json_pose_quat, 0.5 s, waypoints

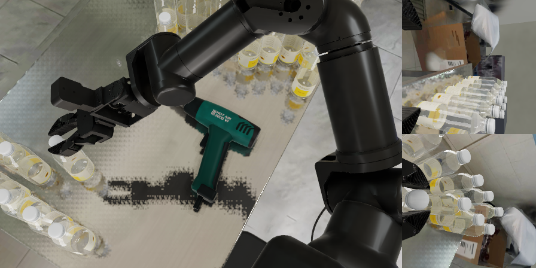R 600 -78 232, 62 52 -58, 63 -78 -2, 32. L 373 220 129, 95 -15 -27, -16 -99 1, 105. Camera 166 24 1007, 19 -33 -92, -86 -50 0
{"right": {"position": [0.600, -0.078, 0.232], "rotation": [0.161, -0.841, -0.291, -0.427], "gripper": 0.032}, "left": {"position": [0.373, 0.220, 0.129], "rotation": [0.052, 0.794, -0.058, 0.603], "gripper": 0.105}}

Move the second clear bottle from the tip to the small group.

{"right": {"position": [0.607, -0.073, 0.236], "rotation": [0.153, -0.836, -0.295, -0.436], "gripper": 0.020}}
